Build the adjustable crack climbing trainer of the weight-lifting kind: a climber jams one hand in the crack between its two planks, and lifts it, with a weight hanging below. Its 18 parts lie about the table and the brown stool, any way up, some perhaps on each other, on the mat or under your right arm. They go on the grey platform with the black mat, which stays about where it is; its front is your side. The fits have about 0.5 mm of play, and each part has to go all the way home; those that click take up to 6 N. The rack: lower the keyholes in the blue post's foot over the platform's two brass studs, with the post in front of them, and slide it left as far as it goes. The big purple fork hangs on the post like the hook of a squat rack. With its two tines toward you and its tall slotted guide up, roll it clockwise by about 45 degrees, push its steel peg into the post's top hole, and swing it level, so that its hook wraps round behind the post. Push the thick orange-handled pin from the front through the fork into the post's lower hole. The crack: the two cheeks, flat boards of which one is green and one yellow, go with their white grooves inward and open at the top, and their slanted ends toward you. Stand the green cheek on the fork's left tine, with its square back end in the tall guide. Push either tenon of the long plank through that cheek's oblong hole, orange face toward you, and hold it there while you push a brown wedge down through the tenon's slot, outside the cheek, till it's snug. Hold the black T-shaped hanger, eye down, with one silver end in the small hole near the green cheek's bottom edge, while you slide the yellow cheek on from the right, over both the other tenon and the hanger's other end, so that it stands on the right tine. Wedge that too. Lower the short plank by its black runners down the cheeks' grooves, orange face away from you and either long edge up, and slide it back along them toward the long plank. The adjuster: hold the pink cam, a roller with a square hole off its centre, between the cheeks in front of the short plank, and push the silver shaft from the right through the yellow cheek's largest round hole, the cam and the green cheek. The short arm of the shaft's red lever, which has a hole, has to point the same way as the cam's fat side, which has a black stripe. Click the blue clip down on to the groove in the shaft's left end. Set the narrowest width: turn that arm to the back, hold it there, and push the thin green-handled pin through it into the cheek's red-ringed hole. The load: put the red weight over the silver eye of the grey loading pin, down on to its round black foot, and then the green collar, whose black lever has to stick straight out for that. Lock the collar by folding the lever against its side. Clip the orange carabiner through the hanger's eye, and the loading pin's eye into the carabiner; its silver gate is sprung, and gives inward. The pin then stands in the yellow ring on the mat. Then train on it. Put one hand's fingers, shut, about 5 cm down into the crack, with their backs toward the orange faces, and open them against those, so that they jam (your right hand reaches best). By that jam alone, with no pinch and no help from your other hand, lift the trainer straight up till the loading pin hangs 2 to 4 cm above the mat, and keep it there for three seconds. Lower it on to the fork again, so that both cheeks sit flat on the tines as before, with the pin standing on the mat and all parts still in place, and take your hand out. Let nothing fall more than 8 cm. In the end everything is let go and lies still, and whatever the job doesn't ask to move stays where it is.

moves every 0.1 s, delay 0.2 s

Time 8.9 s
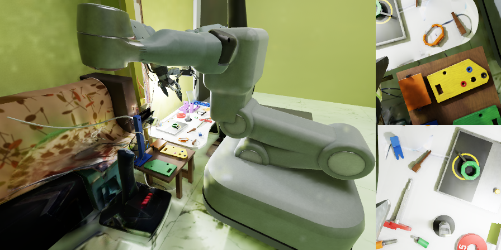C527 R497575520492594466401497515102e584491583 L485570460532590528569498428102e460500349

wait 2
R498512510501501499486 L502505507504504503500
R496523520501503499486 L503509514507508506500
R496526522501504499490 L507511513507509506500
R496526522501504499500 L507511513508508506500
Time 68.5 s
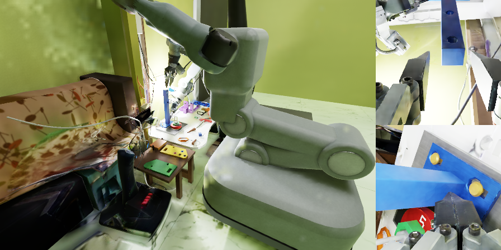C527 R467628522465565432492570571000e548507581 L470569519476596516448501414035e452466430

R497500493
R498500495
R499499495e494498498
R502498500e497498499
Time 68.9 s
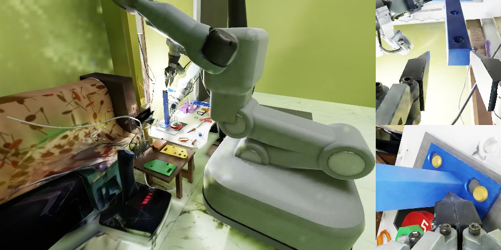C527 R467628521465565432493570571000e547507581 L470569519476596516448501414035e452466430

R504498504
R505499507
R504501507
R503501506
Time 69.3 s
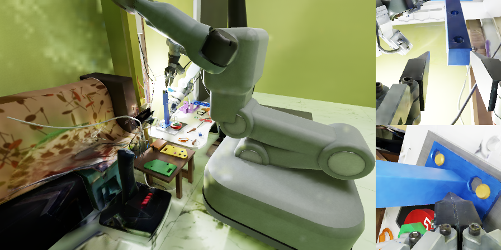C527 R467627521466564432492571570000e547506581 L470569519476596516448501414035e452466430

R503500506
R504501507
R504501507
R504501507
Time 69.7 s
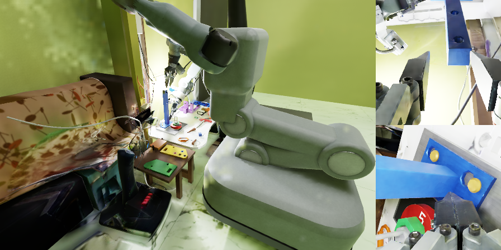C527 R469627523466564432492571570000e548506581 L470569519476596516448501414035e452466430

R503500507
R502500504
R501501502
hold
